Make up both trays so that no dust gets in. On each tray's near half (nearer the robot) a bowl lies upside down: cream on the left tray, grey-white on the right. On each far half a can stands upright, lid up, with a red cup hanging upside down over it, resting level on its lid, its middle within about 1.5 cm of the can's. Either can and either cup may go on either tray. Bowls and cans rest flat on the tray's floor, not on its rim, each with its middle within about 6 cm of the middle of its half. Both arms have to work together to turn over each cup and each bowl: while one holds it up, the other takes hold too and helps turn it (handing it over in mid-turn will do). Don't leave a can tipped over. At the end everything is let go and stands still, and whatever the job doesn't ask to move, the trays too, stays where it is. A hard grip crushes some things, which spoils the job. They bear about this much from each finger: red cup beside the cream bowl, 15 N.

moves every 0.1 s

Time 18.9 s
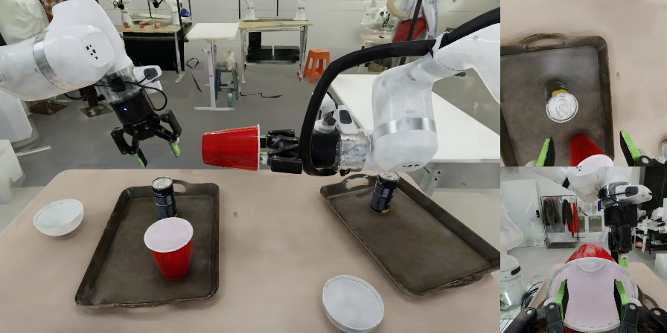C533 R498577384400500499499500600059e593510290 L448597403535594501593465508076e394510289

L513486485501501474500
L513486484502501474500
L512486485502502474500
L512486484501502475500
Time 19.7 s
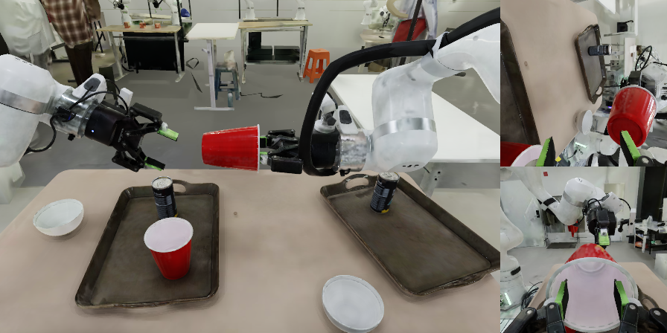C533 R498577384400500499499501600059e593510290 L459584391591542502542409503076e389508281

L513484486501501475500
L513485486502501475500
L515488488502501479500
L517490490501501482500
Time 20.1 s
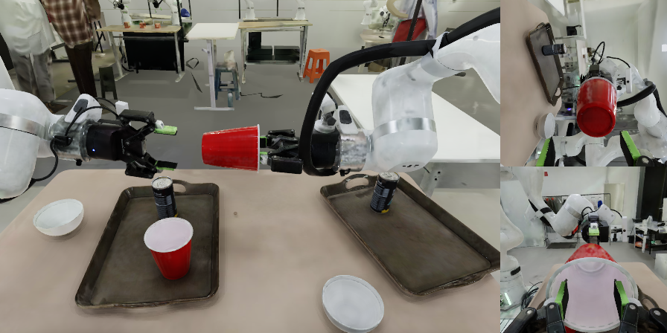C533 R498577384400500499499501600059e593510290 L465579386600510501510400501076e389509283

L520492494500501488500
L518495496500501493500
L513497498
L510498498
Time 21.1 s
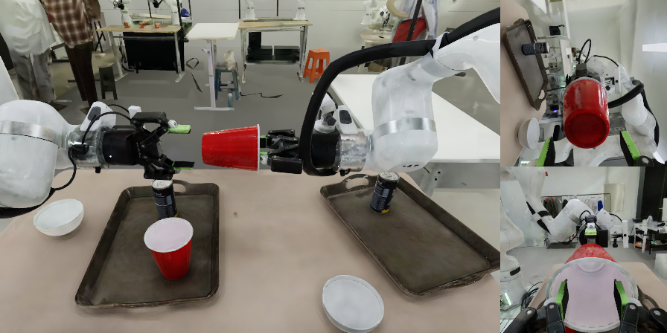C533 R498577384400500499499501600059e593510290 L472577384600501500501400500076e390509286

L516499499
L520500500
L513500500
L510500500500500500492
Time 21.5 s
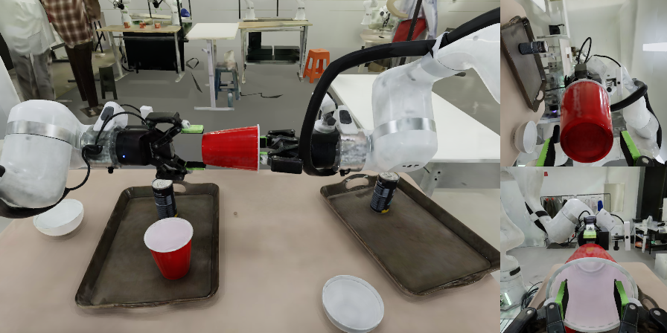C533 R498577384400500499499501600059e593510290 L479577384600501500501400501075e391509287

L510500500500500500492
L513500500500500500494
L510500501
L505500501
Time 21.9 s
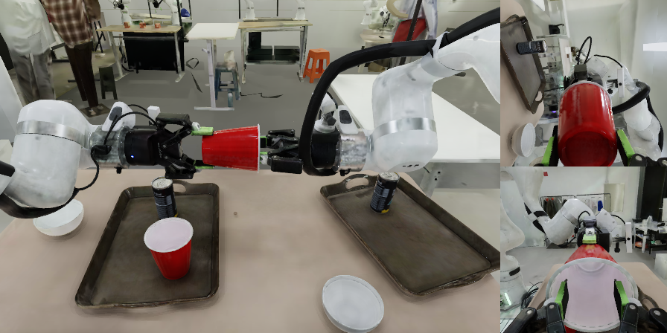C533 R498577384400500499499501600059e593510290 L483577384600501500501400501068e392509287

L506500500
L509500500
L509500500
L507499500
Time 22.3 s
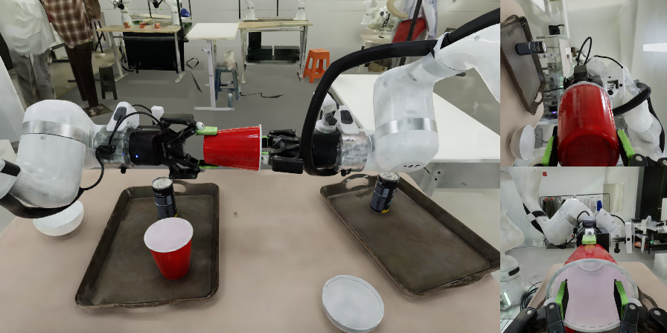C533 R499577385400500500500501600059e593510290 L485577384600501500501400501068e393509288

R498500499 L506499499
R497500499 L506500499
R497500498 L506500499
R497500498 L506500499
R497500498 L506500499
R497499498 L506500498
R497499498 L506500498
R497499498 L506500498
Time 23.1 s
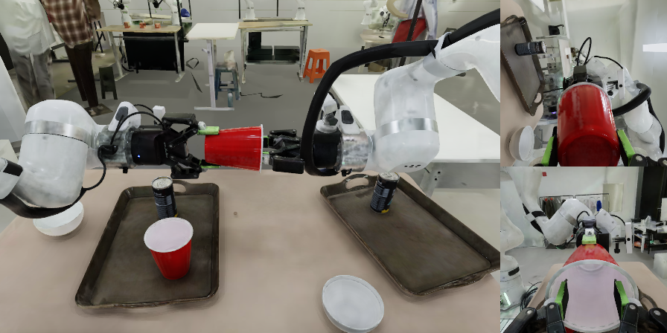C533 R499577385400500500500501600059e593510290 L486577384600500501500400501068e393509288

R496500498 L505500498
R496500498 L505500498
R496500498 L505500498
R496500498 L505500498
R496500498 L500500500
R496500498
R496500498
R497500499
R498500499
R498500499
R498500499
R498500499
R498500499
R498500499
R498500499
R498500499
R498500499501500500489
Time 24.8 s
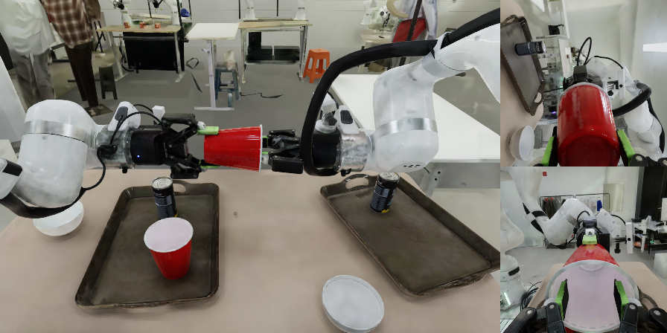C533 R498577385400500500500500600057e593510290 L485577384600500500500400501068e393509288

R498500499501500500489
R499500500500500500491
R504500503
R503500501
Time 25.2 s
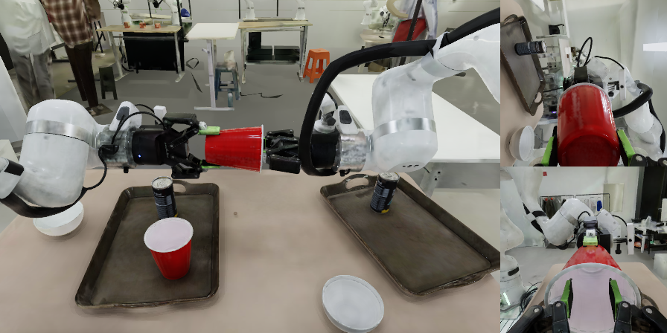C533 R498577385400500500500500600047e593510290 L486577385600501500501400501068e393510288

R500500500
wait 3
R504500500 L496500499
R508500500 L493500499
R516499500499500500500 L486500500500500502500
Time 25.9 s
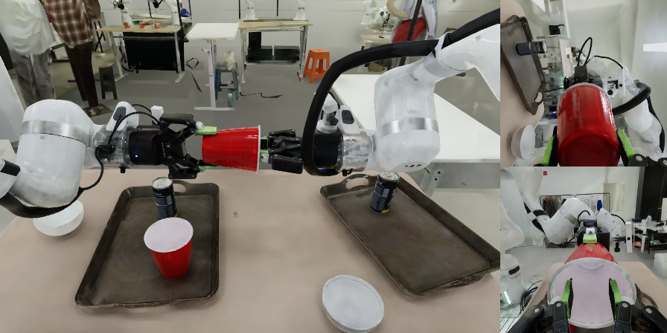C533 R500577385400500500500500600047e594510290 L484577385600501500501400501068e392509287

R521499499498500501500 L481500500500500504500
R524498499493500501500 L477501500500500509500
R523499498489500500500 L477503500500500513500
R517498498484500500500 L479504501500500518500
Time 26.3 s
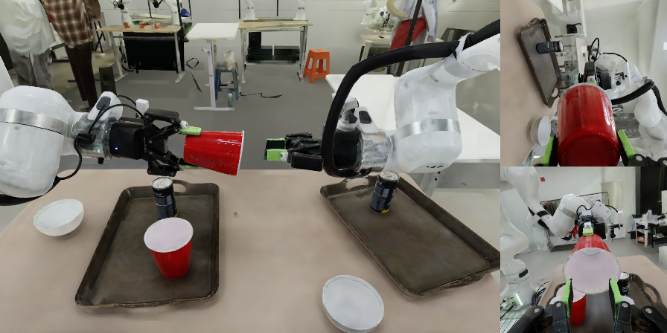C533 R509577385400500500500514599047e596510288 L474578385599517501517401501068e390508282

R512497498480500500500 L481505501500500521500
R508498499477499500500 L483505502500500524500
R507497499476499500500 L483505502500500525500
R507496500476500500500 L483505502500500525500
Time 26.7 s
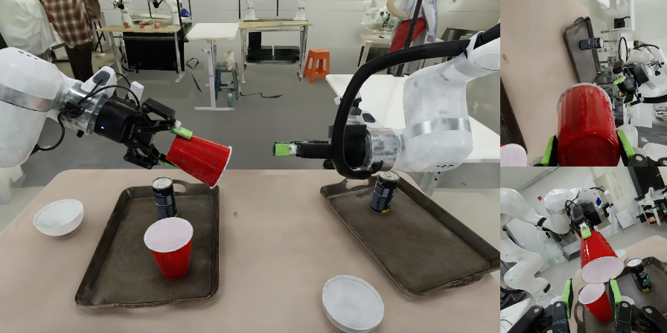C533 R513576385400500500500547588047e598510287 L466580385587550501550413500068e389508274

R507497499476500500500 L482506502500500524500
R507497499476500500500 L482506502500500524500
R508498499476500500500 L482505502500500524500
R508497499476500500500 L482504502500500525500
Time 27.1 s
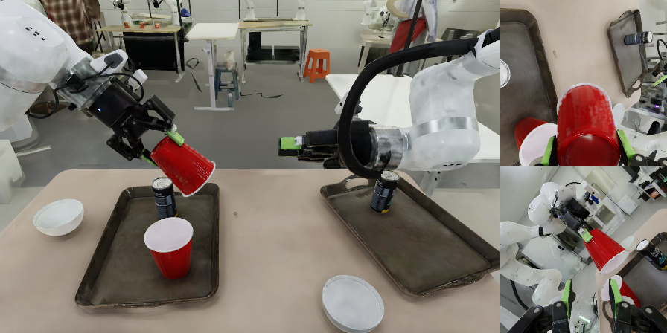C533 R515576385400500500500576564047e599510286 L458583386563577501577437500068e390508271

R508497499476500500500 L482505502500500525500
R507497499476500500500 L482505502499500524500
R507497499476500500500 L482505503499500524500
R507497499476500500500 L482504504500500524500
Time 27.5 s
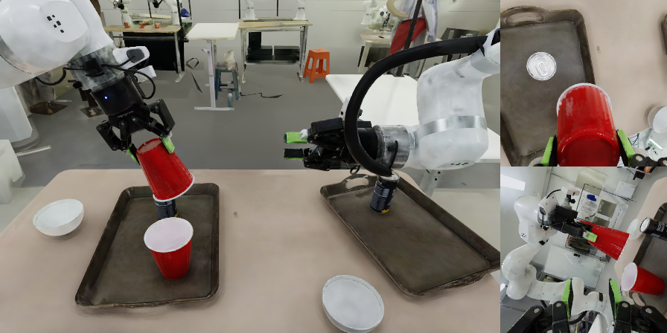C533 R518575385400500500500595532047e600510285 L450585386531595501595469500068e393508272

R507497499476500500500 L483503503500500524500
R506498498480499500500 L486503502500500520500
R505498499484500500500 L489503503500500516500
R504498500489500500500 L493502502500500511500
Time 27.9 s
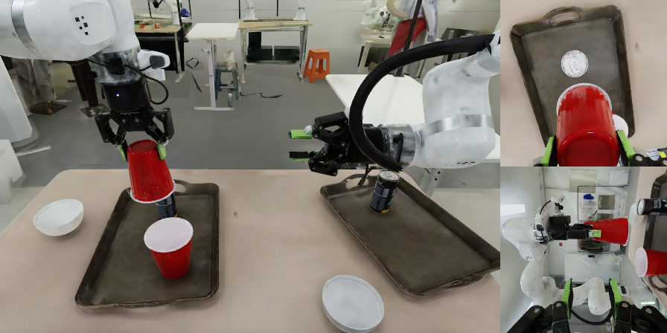C533 R520575385400501500501600504047e600510285 L444586387504600501600496500068e395508275

R503498499494500500500 L495501501499500507500
R501499499
hold
L502500501
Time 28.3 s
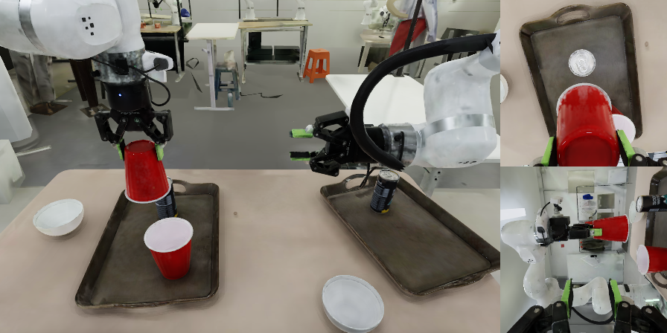C533 R521575385400501499501600500047e601510284 L443586387500600500600500501068e395508277

L502500501
hold
hold
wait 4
L500501505
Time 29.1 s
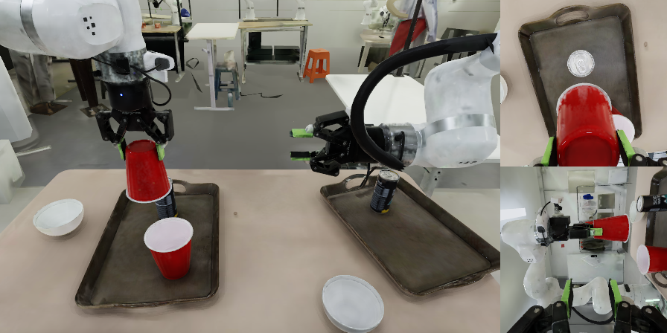C533 R521574385400501499501600500047e601510284 L443586387500600500600500500068e395508278

L500501510
L500502522
L500503530
L500510536
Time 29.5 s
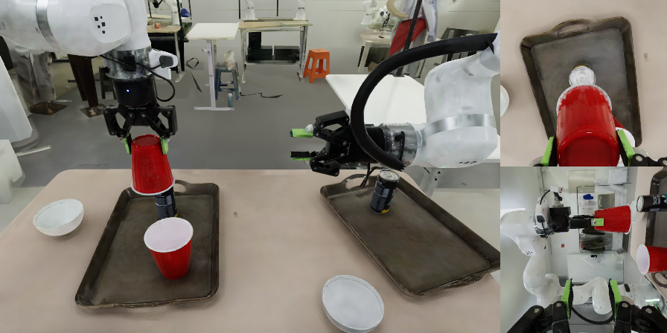C533 R521574385400501499501600500047e601510284 L443588397500600500600500500068e396509286

L500516536
L500526528
L500533519
L500542508
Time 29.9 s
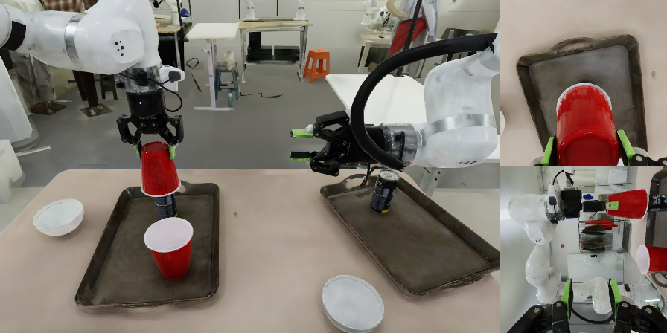C533 R521574385400501499501600500047e601510284 L443600407500600499600500500068e397512298

L500546503
L500542500
L500535501
L499523501
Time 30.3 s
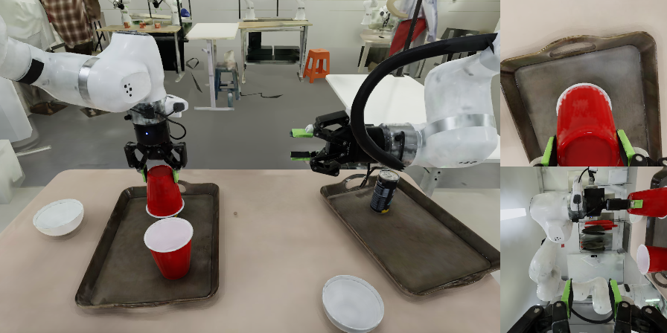C533 R521574385400501499501600500047e601510284 L443617407500600499600500500068e397514302

L499517501
L500509500
L500505500
L500502500501500500516
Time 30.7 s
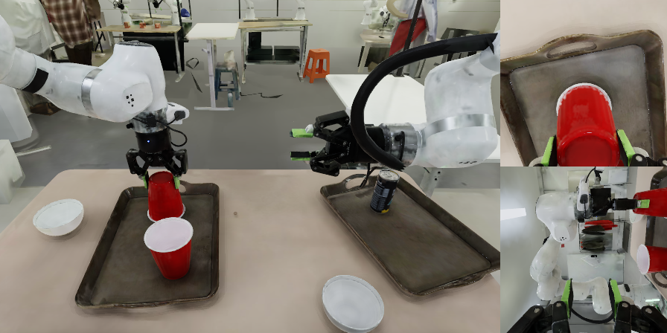C533 R521574385400501499501600500047e601510284 L443620407500600499600500500069e398514303

L499502501501500500516
L499501500501500500514
hold
hold
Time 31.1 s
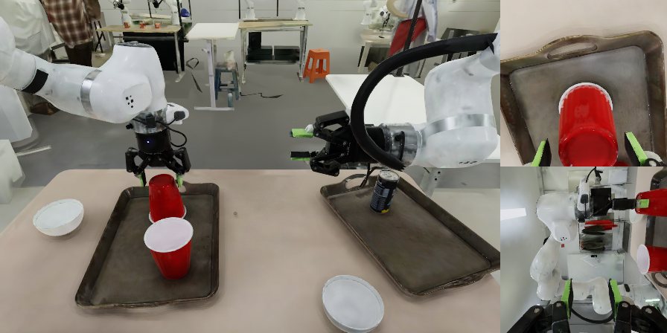C533 R521574385400501499501600500047e601510284 L443620407501600500600499500084e398514303

hold
hold
hold
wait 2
L500496500
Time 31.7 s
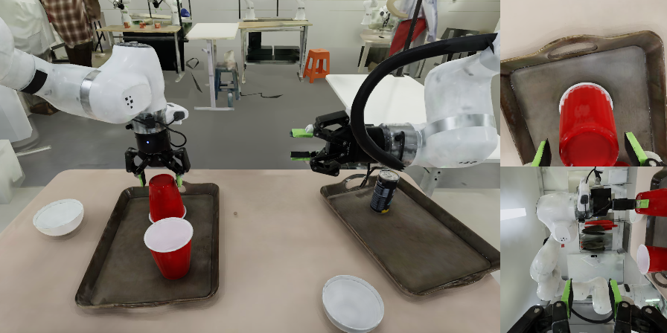C533 R521574385400501499501600500047e601510284 L443620407501600501600499500084e398514303

L500491500
L500479500
L501471499
L503466494499503500500
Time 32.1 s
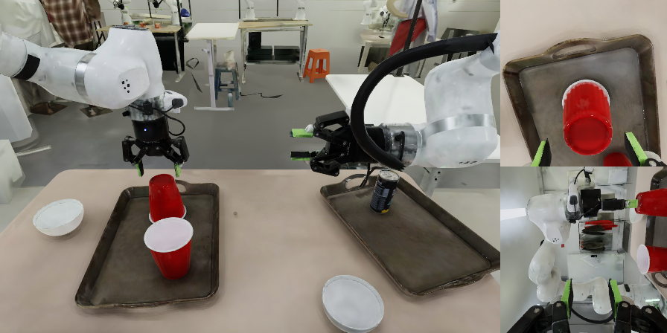C533 R521574385400501499501600500047e601510284 L443611407500600501600500499084e397513299

L504468489499506500500
L508477481499511500463
L510485475499516500463
L513497468499520500465
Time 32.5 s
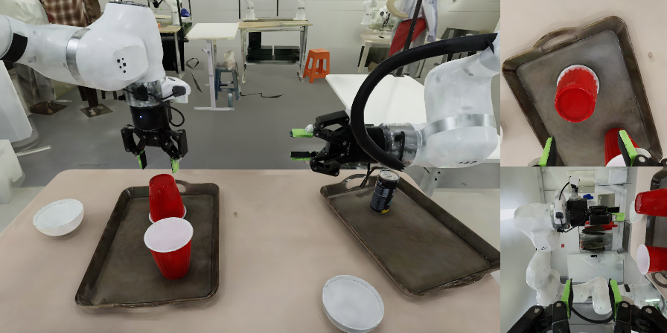C533 R521574385400501499501600500047e601510284 L446602399499600501598501479067e397511291

L513502464500522499476
L514505462500523499485
L514504462500523499494
L514504463499523500500
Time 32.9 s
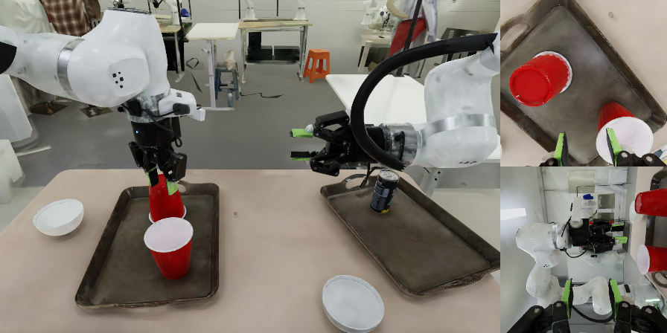C533 R521574385400501499501600500047e601510284 L452604383499600500584501446047e396509280

L514504464500523500500
L513508467500521499500
L512511469500519499500
L508514477500514499500
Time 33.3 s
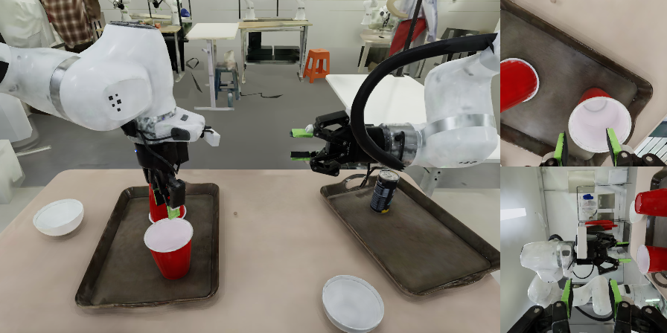C533 R521574385400501499501600500047e601510284 L457607369500600501564501423047e395508272

L507513484500510500500
L504511492499506500500
L503509497
L502505500
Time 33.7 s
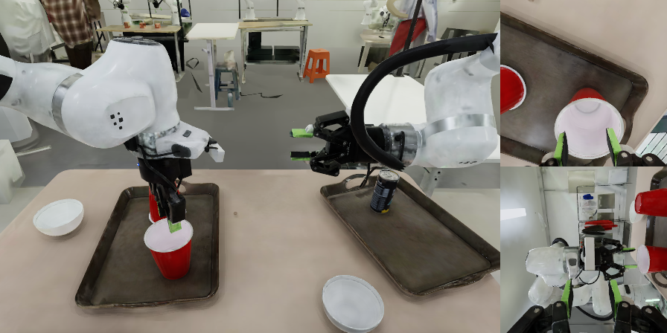C533 R521574385400501499501600500047e601510284 L458611366499600500558501418047e395508271

L501502500
hold
hold
L499506497
L498513495
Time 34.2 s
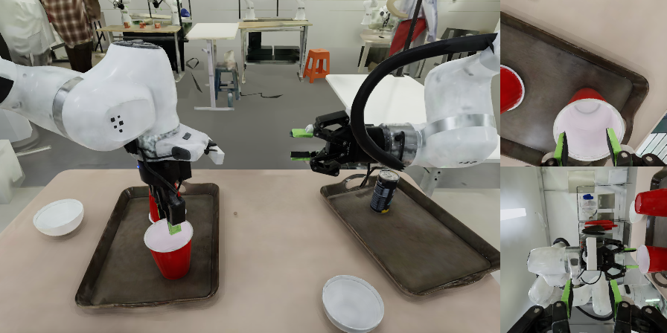C533 R521574385400501499501600500047e601510284 L458613366499600500558500419047e395508271

L498515495
L500513497501500499511
L500511499500500499511
L500512499500500500509
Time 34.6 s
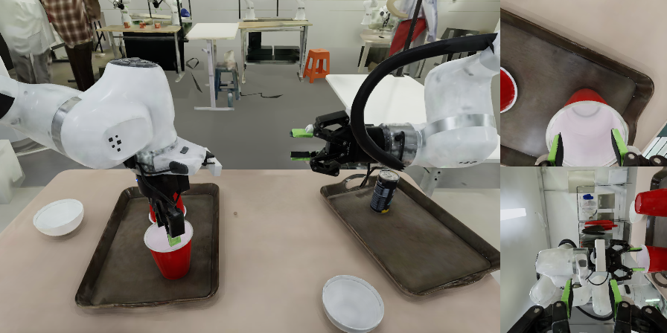C533 R521574385400501499501600500047e601510284 L457619364500600500558500419058e395508272

L500510499
L501506500
L500507500
L501510501
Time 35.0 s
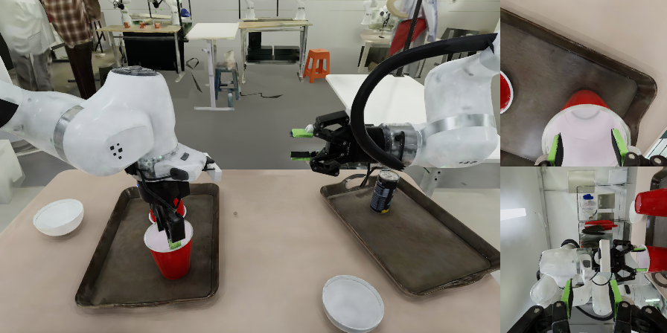C533 R521574385400501499501600500047e601510284 L457622364500600500558500418058e396508273

L501510501
L501506501
L500503501
L500504500
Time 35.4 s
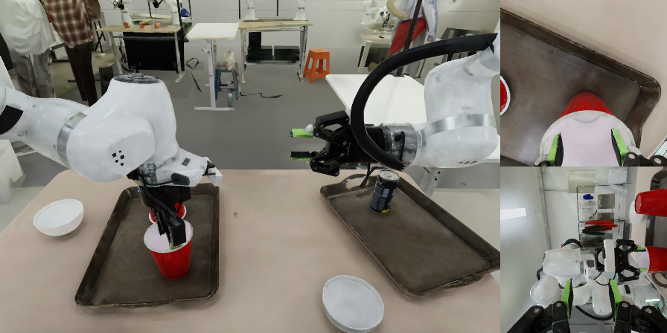C533 R521574385400501499501600500047e601510284 L457624364500600500558500418058e396508274

L500506500
L500507500
L500507500
L500507500
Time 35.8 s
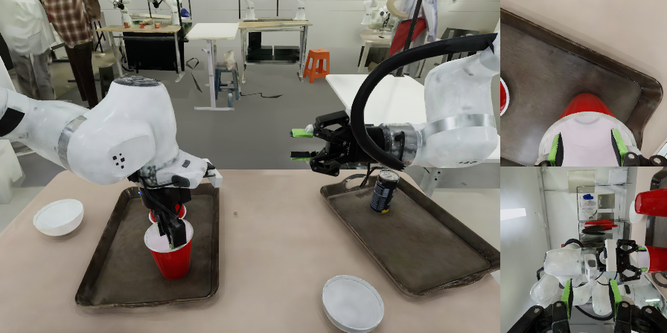C533 R521574385400501499501600500047e601510284 L457625364500600501558501418058e396508275

L500507500
L500507500
L500506500
L500506499
L500506499
L500507499
L500500500
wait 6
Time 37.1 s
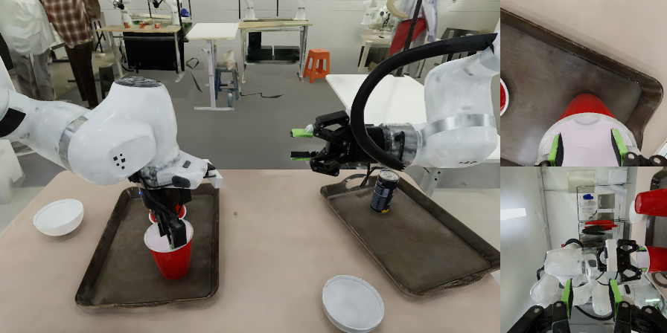C533 R521574385400501499501600500047e601510284 L457625364500600500558501418058e396508275

hold
R497501500 L500496500
R493503500 L500490500
R486505500 L502480501501501497500
R482506501499500501500 L502473502502501495500
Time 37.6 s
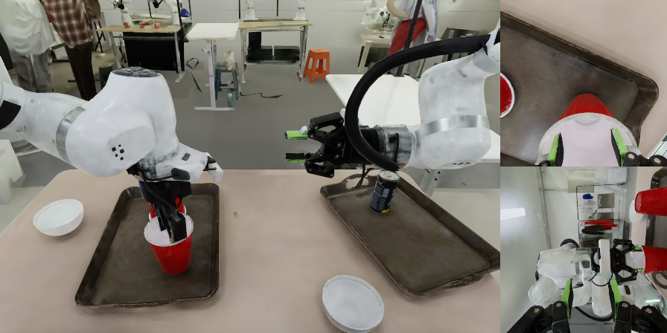C533 R517575384400501499501600500047e600510285 L458620365502600502557500418058e395508272

R480506502 L505470503503503490500
R482505502 L509470504504505486500
R487502502501501500530 L512474507506506480500
R491501502501501500530 L513480508507507477500
